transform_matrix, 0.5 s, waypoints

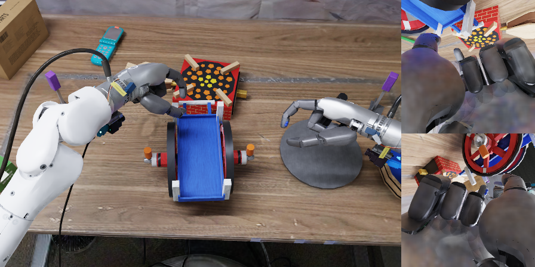R 443 -166 194, -19 83 -52, -98 -19 4, 30, tips -54 -140 239, -50 -179 238, -21 -141 139, -5 -146 136, 10 -155 126. L 522 53 187, 4 -53 -85, 100 5 1, 30, tips -46 143 228, -46 182 227, -19 147 133, 3 148 132, 18 156 121. Camera -6 14 848, 56 0 -83, 1 -100 1
right matrix: 0.062 -0.981 -0.186 0.443 -0.519 -0.190 0.833 -0.166 -0.853 0.045 -0.521 0.194; gripper: 0.030; thumb: -0.054 -0.140 0.239; index: -0.050 -0.179 0.238; middle: -0.021 -0.141 0.139; ring: -0.005 -0.146 0.136; little: 0.010 -0.155 0.126
left matrix: -0.033 0.999 0.037 0.522 0.849 0.048 -0.527 0.053 -0.528 0.014 -0.849 0.187; gripper: 0.030; thumb: -0.046 0.143 0.228; index: -0.046 0.182 0.227; middle: -0.019 0.147 0.133; ring: 0.003 0.148 0.132; little: 0.018 0.156 0.121

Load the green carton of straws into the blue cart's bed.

right matrix: 0.062 -0.981 -0.183 0.433 -0.529 -0.188 0.827 -0.195 -0.846 0.046 -0.531 0.230; gripper: 0.033; thumb: -0.053 -0.141 0.239; index: -0.049 -0.178 0.238
left matrix: 0.114 0.993 0.020 0.496 0.932 -0.100 -0.348 0.181 -0.344 0.058 -0.937 0.191; gripper: 0.032; thumb: -0.046 0.144 0.227
